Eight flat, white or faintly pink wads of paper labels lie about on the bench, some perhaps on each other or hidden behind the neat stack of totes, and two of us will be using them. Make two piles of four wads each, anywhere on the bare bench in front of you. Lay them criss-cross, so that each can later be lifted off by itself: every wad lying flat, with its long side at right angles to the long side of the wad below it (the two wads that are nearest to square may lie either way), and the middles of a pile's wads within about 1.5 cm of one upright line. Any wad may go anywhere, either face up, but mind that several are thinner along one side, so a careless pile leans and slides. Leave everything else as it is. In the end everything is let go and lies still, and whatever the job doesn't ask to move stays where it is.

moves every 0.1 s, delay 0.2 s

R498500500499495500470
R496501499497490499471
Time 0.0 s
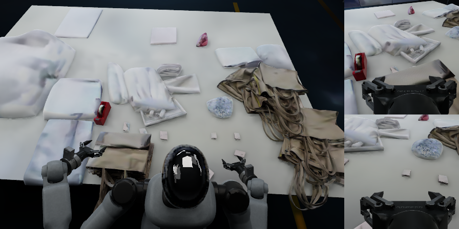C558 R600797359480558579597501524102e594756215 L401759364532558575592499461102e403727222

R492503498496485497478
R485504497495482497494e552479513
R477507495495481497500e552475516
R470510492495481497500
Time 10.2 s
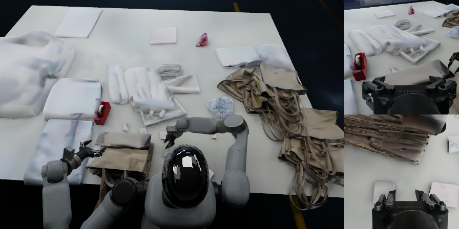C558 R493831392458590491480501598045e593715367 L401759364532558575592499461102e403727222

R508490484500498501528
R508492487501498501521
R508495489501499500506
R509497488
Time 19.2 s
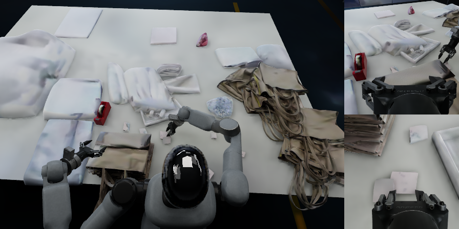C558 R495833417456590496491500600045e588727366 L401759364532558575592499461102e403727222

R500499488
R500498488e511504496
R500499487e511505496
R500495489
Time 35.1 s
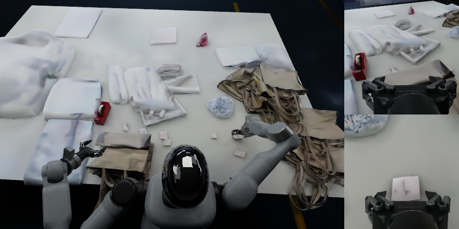C558 R637830415505597525598500480091e634689338 L401759364532558575592499461102e403727222

R496502467499505500500
R495500470500504500500
R496499466500505501500
R496500469499505501500
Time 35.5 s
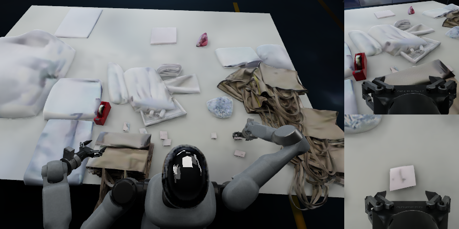C558 R637828405508596525596499473091e638685331 L401759364532558575592499461102e403727222

R496500470499505501500
R495499469500505500500
R496501470500505500500
R495493472500505501500e516501469
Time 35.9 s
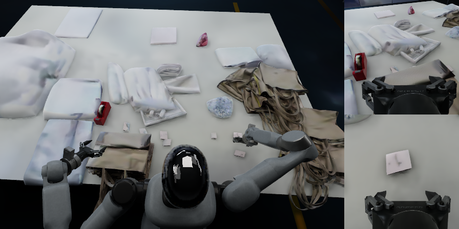C558 R636828393509597524594500466091e643683323 L401759364532558575592499461102e403727222

R497484472500506501500e519500460
R495484475500508501500
R494486480500508501500
R496492490500504501500
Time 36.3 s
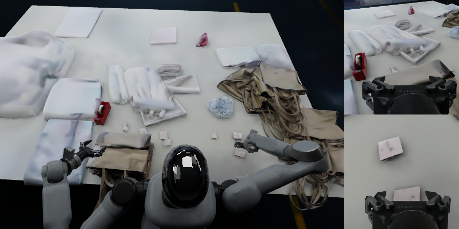C558 R635824381511597523591500458091e647683312 L401759364532558575592499461102e403727222

R498497497e504504491
Re503505495
hold
hold
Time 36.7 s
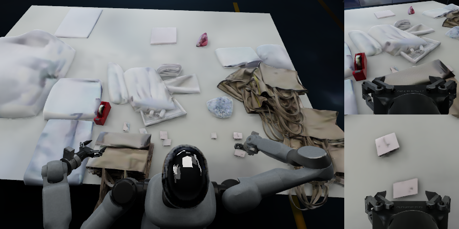C558 R634823379511597522589501454091e649683307 L401759364532558575592499461102e403727222

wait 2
R501511502
R502521502
R503524500
R502519501
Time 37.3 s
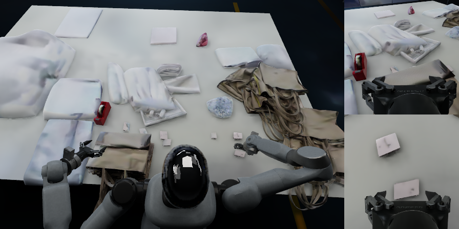C558 R634826379511597523589501454091e649684308 L401759364532558575592499461102e403727222

R502515501
R502511501e501509504
R502509501e501509502
R501508500
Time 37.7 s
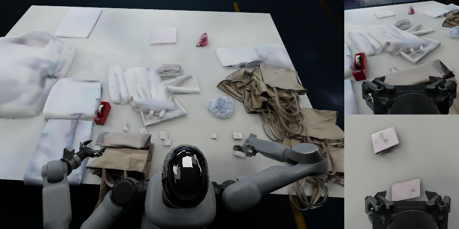C558 R634832380511597522589501455091e649688313 L401759364532558575592499461102e403727222

R501507499
R500507500
R500506501
R500507501
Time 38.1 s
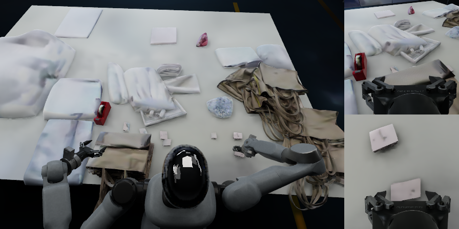C558 R635835380511597522589501454091e649690314 L401759364532558575592499461102e403727222

R501504501
R501502500
hold
hold
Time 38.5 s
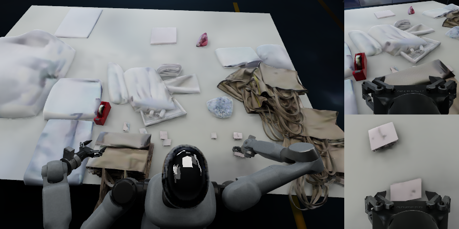C558 R635837380511597522589500454091e648690315 L401759364532558575592499461102e403727222

hold
R500500500500500499471
R500500500500500499471
R499500500500500500479
R500500500500500500495
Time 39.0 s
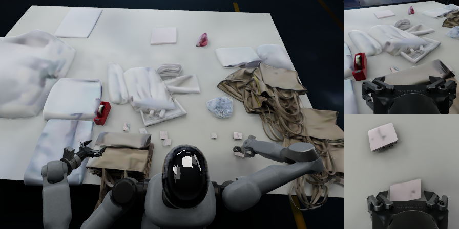C558 R635837380512597522589500454068e648690315 L401759364532558575592499461102e403727222

hold
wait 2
R500497500500500500506
R500493500
R500495500
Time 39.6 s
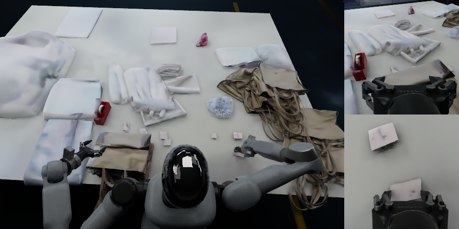C558 R635836380511597522589500455066e648690315 L401759364532558575592499461102e403727222

hold
hold
hold
hold
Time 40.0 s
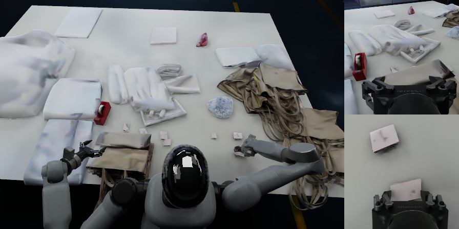C558 R634835380511597523589500454066e649689314 L401759364532558575592499461102e403727222

R501490499
R501480500
R500481511501492500500
R499489518500484500500
R502494522500481500500
R504495524501481500500e496499510
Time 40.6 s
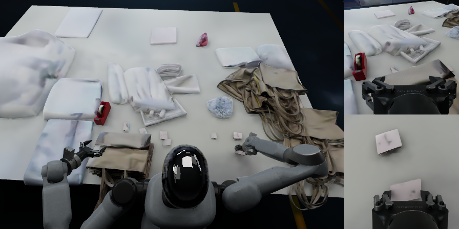C558 R634829382508597523594500465066e649687312 L401759364532558575592499461102e403727222

R504497522500482500500e495500512
R503498523500482500500
R503498525500481499500
R503498524500481499500
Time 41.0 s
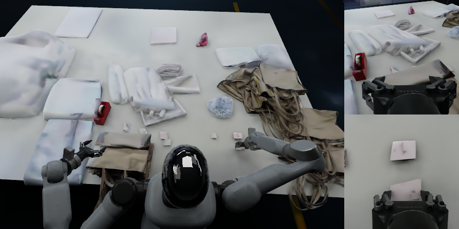C558 R635828391501597525600501493066e646686317 L401759364532558575592499461102e403727222

R503498524501481500500
R504499523501482500500
R504495521500482499500e484495523
R502491519500481499500e484493521
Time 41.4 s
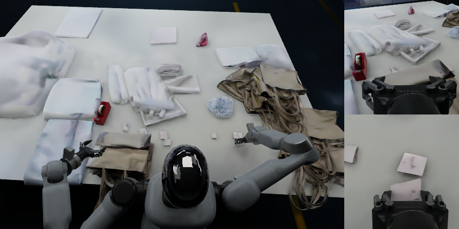C558 R635828400494597524598501521066e642685325 L401759364532558575592499461102e403727222

R504489518500481499500
R505490516500481499500
R504490518500481499500
R503490518500481499500
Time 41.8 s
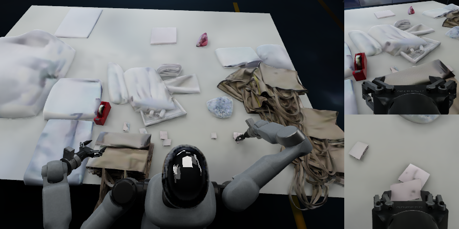C558 R635824407488597522588501548066e637684333 L401759364532558575592499461102e403727222

R504494511501490499500
R504497505e501502499
hold
hold
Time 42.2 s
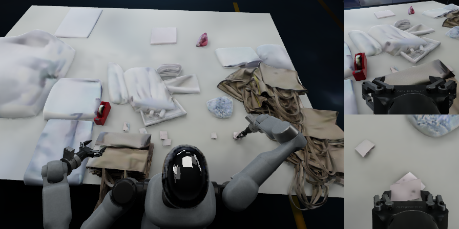C558 R636822411485597520579500561066e634684337 L401759364532558575592499461102e403727222

hold
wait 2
R499503503500491500500
R500507505499483500500
R501508507499480500500
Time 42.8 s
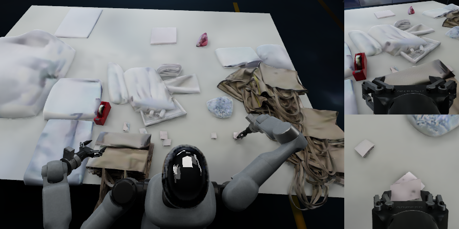C558 R635822411484597519576500565066e633685338 L401759364532558575592499461102e403727222

R502507508500480500500
R502507507501480499500
R502507506501480499500e495517509
R501507505500480500500e495519509
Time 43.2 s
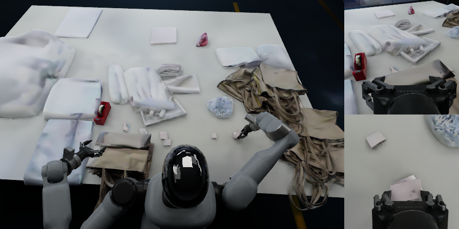C558 R635825414479597513554500584066e630691343 L401759364532558575592499461102e403727222

R501507505500482500500
R502505504500489499500
R501504503500496499500
R500505501
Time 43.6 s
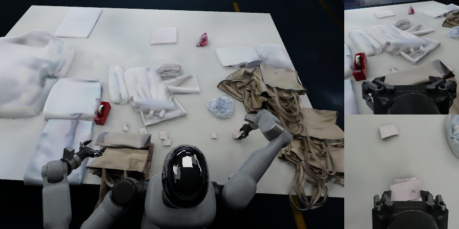C558 R635827415477597508532500595066e628696346 L401759364532558575592499461102e403727222

R499506500
R499506501
R499506501
R499504501
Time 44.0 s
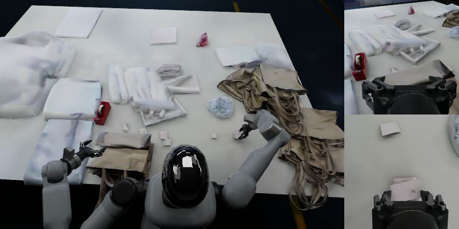C558 R636830415477597507531500595066e627698347 L401759364532558575592499461102e403727222

hold
R499499502
R499499502
R499499502
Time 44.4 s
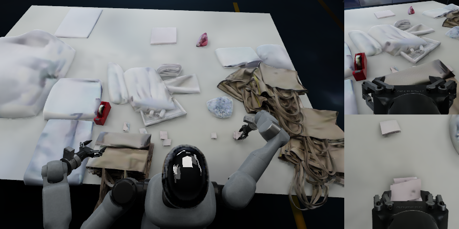C558 R636831415477597507531500595066e627699348 L401759364532558575592499461102e403727222

hold
hold
hold
R500500500500500501514
R500501500500500501513
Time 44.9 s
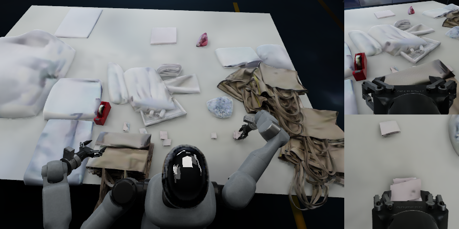C558 R635830415477597508531500595066e627699348 L401759364532558575592499461102e403727222

R501491499500500500510
R501480498
R486484501500497500500
R471495500500494500500
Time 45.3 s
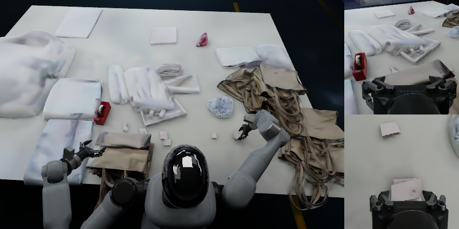C558 R635827416477597508531500595078e627697348 L401759364532558575592499461102e403727222

R466501499499493500500
R466500499499493500500e496495502
R466500501500492500500e497497502
R464499502501493502500
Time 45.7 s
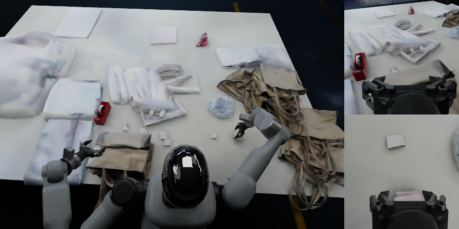C558 R625826416477597505523500597078e625692348 L401759364532558575592499461102e403727222

R469492501500492501500
R470485501500490500500
R473483502501489500500
R477486501500489500500
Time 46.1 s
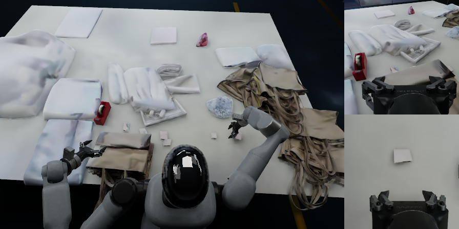C558 R612823417476597503511500599078e622690350 L401759364532558575592499461102e403727222

R489493499500493500500
R496497500e503501498
Re505503497
hold
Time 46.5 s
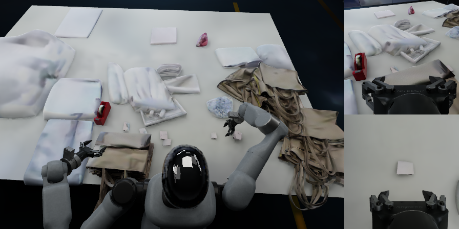C558 R606819417476597501500499600078e620686351 L401759364532558575592499461102e403727222

hold
hold
hold
hold
hold
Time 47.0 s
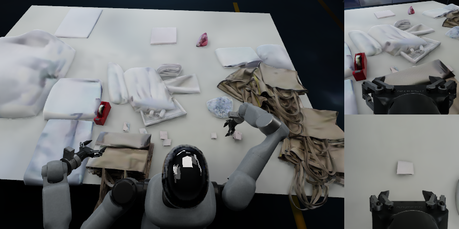C558 R606819417476597501501499600078e621687350 L401759364532558575592499461102e403727222

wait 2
R487508501500500500494
R475517501500500500494
R469519500500500501495
R475519499
R482518500
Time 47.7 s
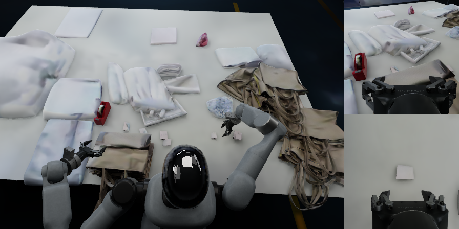C558 R599824417475597501501499600073e619689352 L401759364532558575592499461102e403727222

R485517500
R488513502
R490510502
R493507502e500508501
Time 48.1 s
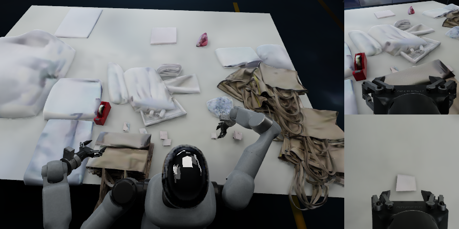C558 R593831417475597501501499600073e616693355 L401759364532558575592499461102e403727222

R497506502e502508500
R499506501
R501507500
R500507501
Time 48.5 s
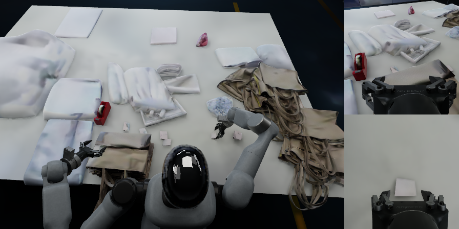C558 R591833418475597501501499600073e616696356 L401759364532558575592499461102e403727222

R500506502
R499506502
R499504502
R499501501
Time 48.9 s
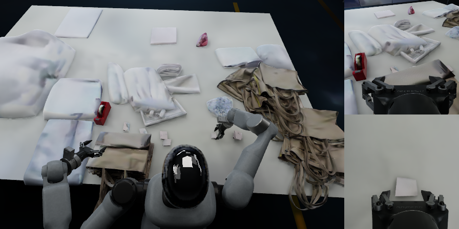C558 R591836417475597501501499600073e615698356 L401759364532558575592499461102e403727222

R499499502
R499499502
R499499502
R499499502
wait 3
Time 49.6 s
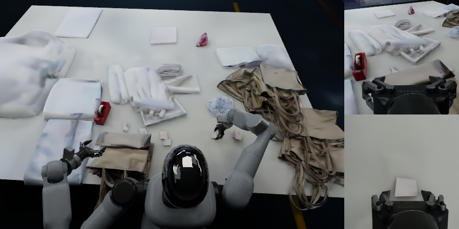C558 R591836418475597501501499600073e615698357 L401759364532558575592499461102e403727222

hold
R500500500500500499470
R500500500500500499470
R500501499500499500478
R501501499500500500494
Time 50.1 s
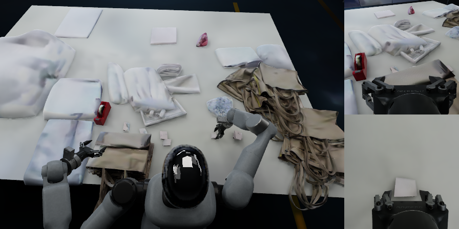C558 R591836418476597501501499600049e615698357 L401759364532558575592499461102e403727222

R502501499499500500495
R502501499499500500495
R501501500500500500505
R499497499
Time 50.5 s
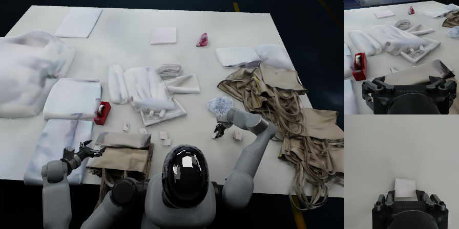C558 R591836418475597501501499600048e615698357 L401759364532558575592499461102e403727222

R499493499
R500494500
R501497501
hold
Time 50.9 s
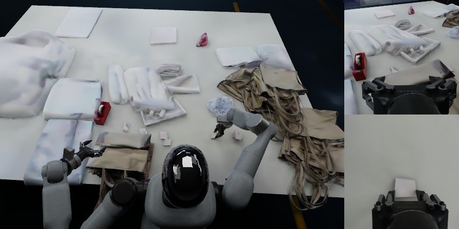C558 R591835418475597501501499600048e615697356 L401759364532558575592499461102e403727222

hold
hold
hold
hold
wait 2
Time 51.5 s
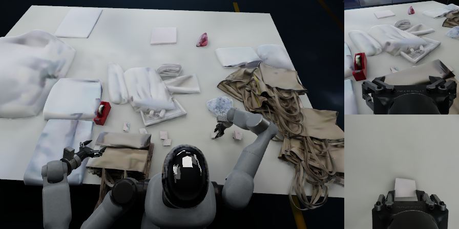C558 R591835418475597501501499600048e616696356 L401759364532558575592499461102e403727222

hold
R501490499
R501480499
R511479501500508500500
R521484499500516500500
R530490496500520500500
R530493497500520500500e528498478
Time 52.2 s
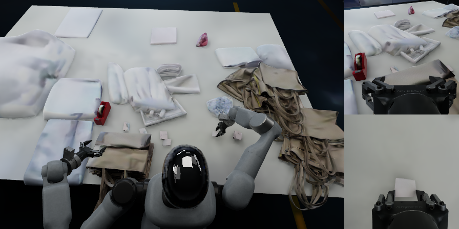C558 R596828418476597503512500599048e620692352 L401759364532558575592499461102e403727222

R529495497500519500500e527501478
R527495498501519501500
R527495498501519501500
R529496499501519501500
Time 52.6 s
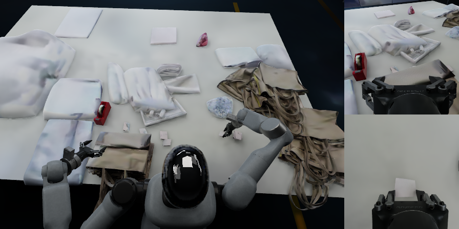C558 R608826416478597510540500592048e629691344 L401759364532558575592499461102e403727222

R530497498501520500500
R529498498500519500500
R516498498500511501500
R518491500501512500500e514502483
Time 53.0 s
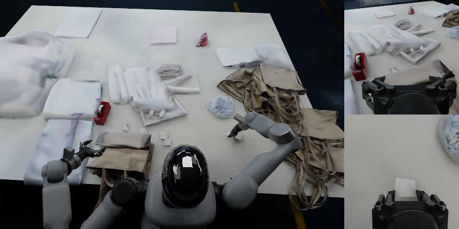C558 R621825414481597516564500577048e636691337 L401759364532558575592499461102e403727222

R524483500501517500500e517498477
R522482501501519501500
R517485501501519500500
R507492501501511500500
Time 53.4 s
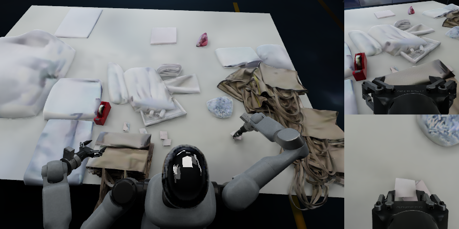C558 R630821413485597520579499561048e640691330 L401759364532558575592499461102e403727222

R500496501
R498499501
R499499501
R499499501
